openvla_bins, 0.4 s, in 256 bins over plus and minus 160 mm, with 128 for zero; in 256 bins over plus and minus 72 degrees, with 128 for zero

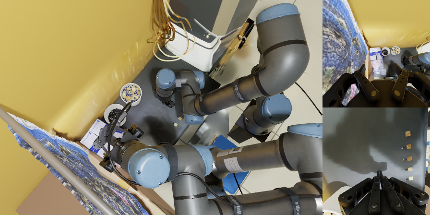R 15 -29 1287, 0 28 96, 67 71 -21, 3. L -140 110 785, -39 -4 92, 62 -75 23, 88. Camera 1255, 0 -28 -96

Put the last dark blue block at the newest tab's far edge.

181 116 126 128 148 194 0 128 128 128 128 128 128 255
